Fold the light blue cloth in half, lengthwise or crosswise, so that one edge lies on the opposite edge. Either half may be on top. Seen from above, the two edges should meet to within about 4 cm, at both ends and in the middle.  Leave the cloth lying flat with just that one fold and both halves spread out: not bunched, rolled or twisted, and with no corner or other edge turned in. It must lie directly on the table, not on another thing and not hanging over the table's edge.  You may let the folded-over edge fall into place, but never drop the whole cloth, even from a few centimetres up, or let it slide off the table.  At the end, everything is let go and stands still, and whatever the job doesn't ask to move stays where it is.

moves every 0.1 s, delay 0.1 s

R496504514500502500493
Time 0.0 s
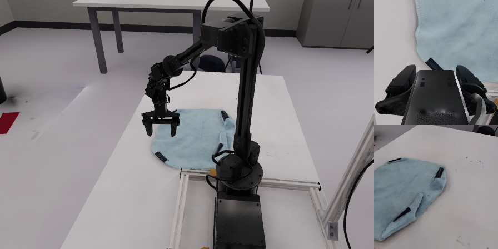C536 R485616396501600498400501504056

R493508528501503500493
R494510532501504499500
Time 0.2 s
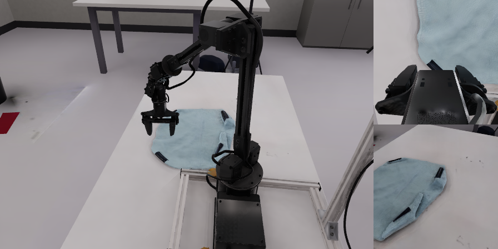C536 R483616398500600498400500505052

R497509522500503499500
R499511516500502499492
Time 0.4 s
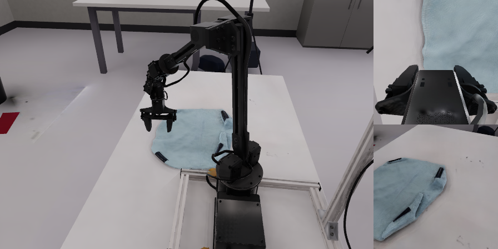C536 R482617404500600499400500507050

R499513515500502499493
R498514514
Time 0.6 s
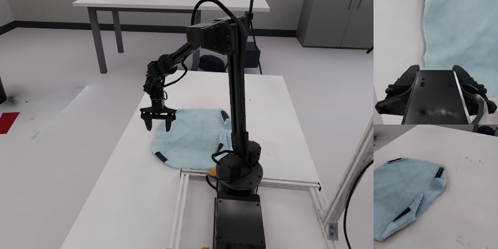C536 R482619406500600498400501509045

R499512512501502500500
R499509510
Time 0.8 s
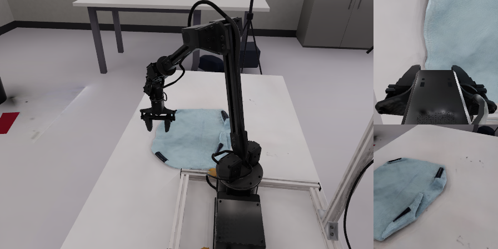C536 R481621408501600498400501510044

R499508508
R499508509
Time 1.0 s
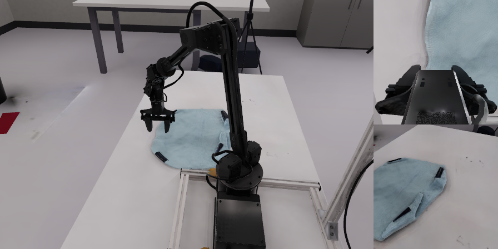C536 R481623410500600499401500510044

R500507508501501500500
R500507508
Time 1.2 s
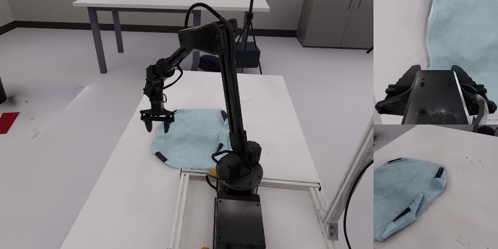C536 R480624411500600499401500511044

R500506507
R500505505
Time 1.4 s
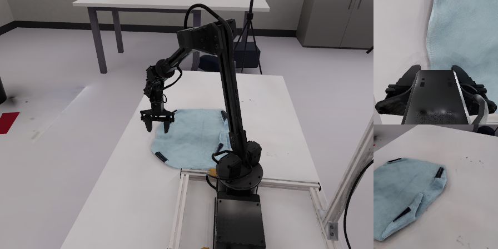C536 R480625412500600499401500511044

R500502504
R500501504
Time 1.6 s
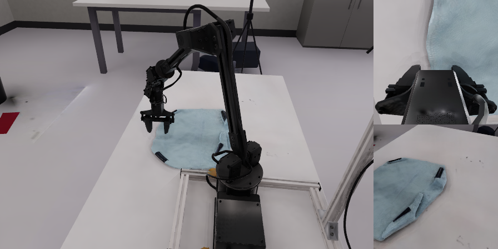C536 R480625412500600499401500511044

R501502503
R501502503
R501502502
R500502503
R501502503
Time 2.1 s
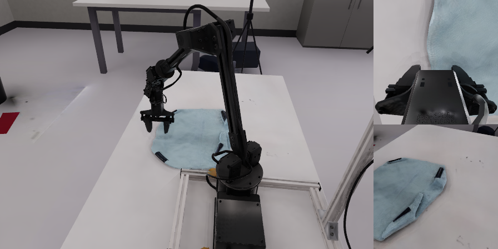C536 R480625412500600499401500511044

R500501502
R500500502
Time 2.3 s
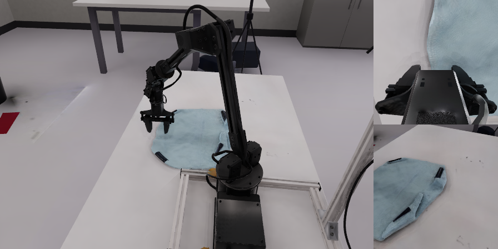C536 R480625412500600499401500511044

R500501502
R500501502
R500501502
R500501502
R500501502
R500509502
R500518502
R501520501
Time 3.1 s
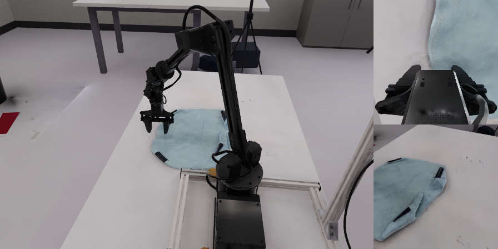C536 R480627413499600501401499512044

R502518500
R502513500499501499495
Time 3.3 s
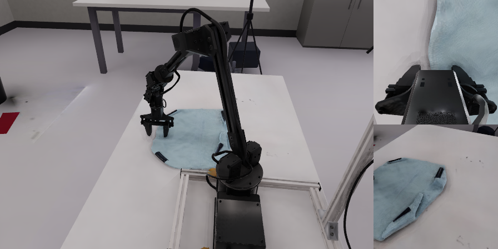C536 R479630414499600501401499511044

R502511499499501499495
R501508500500500499460
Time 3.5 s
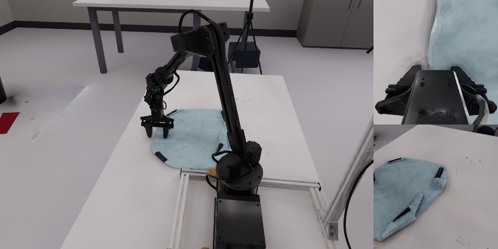C536 R479631414499600501401499512040

R501507500500500499461
R500506499500500499476
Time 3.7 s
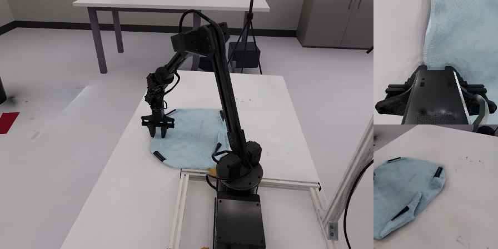C536 R479631414498600502401498512017

R503507497498500498492
R504507497498500498492
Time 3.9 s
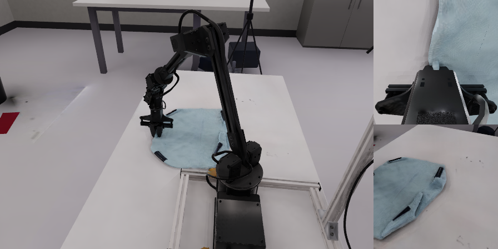C536 R479631414498600503401498511009

R504507497498500498492
R502489497500501502492
R501470498502501506492
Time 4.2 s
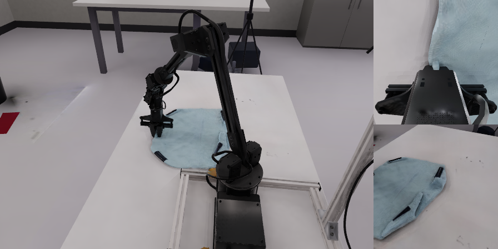C536 R479631414498600502401497511009

R501478499502500504492
R501490501
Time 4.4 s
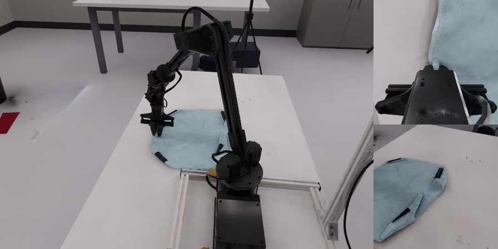C536 R479627414494600503401494512009

R502499499
R502501499
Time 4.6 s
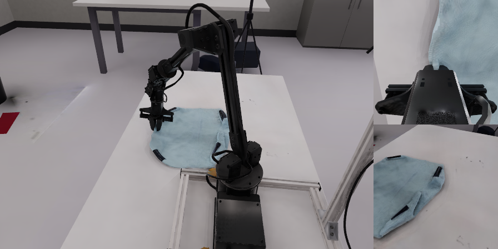C536 R478625414492600506401492512009

R502502498
R502501498
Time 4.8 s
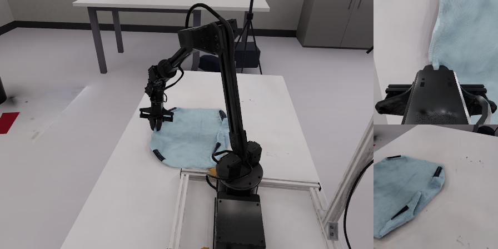C536 R478625414492600506401492512009

R502501499
R503501498
R503502498
R502502498
R503502498
R503502498
R502502498
R507487498501501505492
R511472497504501511492
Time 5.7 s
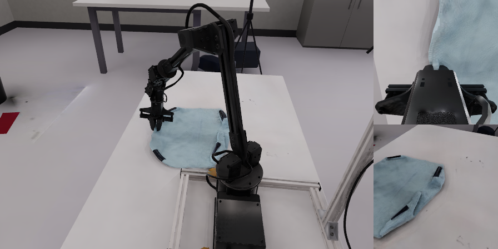C536 R479625414492600504401491511009

R520462498508503514492
R526459498510504516492
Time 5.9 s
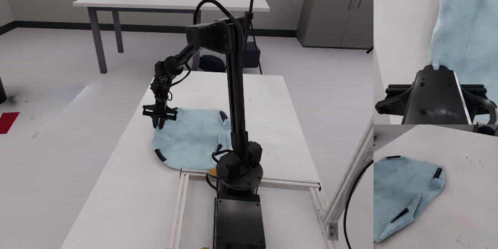C536 R481619412484598506402483511009

R535463496509505515492
R541467495508507515492
